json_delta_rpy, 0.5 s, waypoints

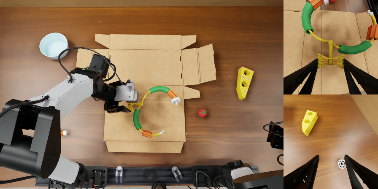R 165 -468 91, 69 -24 -68, -20 -97 14, 62. L 262 79 64, -10 -60 -79, -100 7 7, 61. Camera 65 30 788, 30 0 -95, -1 -100 0

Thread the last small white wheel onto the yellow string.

{"right": {"position": {"x": -32.1, "y": -11.8, "z": -18.0}, "rotation": {"roll": 0.5, "pitch": -9.5, "yaw": -2.9}, "grip": 0.67}, "left": {"position": {"x": 0.3, "y": 1.0, "z": -0.8}, "rotation": {"roll": 0.3, "pitch": -0.1, "yaw": 0.1}, "grip": 0.54}}
